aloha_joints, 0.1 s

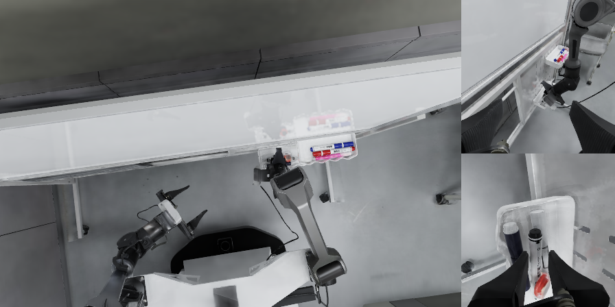R joints 14 158 -53 19 -39 -85, 345 -242 -350, 47 -9 -88, 87 -10 48, 23. L joints -20 86 -22 56 -49 -27, 253 59 25, 43 -82 -38, -88 -47 0, 79. Camera 301 -40 1339, 6 -2 -100, -14 -99 1
[-0.348, 1.496, -0.376, 0.983, -0.851, -0.479, 0.79, 0.249, 2.764, -0.932, 0.325, -0.679, -1.475, 0.23]

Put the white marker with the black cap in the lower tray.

[-0.348, 1.496, -0.376, 0.983, -0.851, -0.479, 0.80, 0.252, 2.750, -0.917, 0.327, -0.676, -1.475, 0.23]
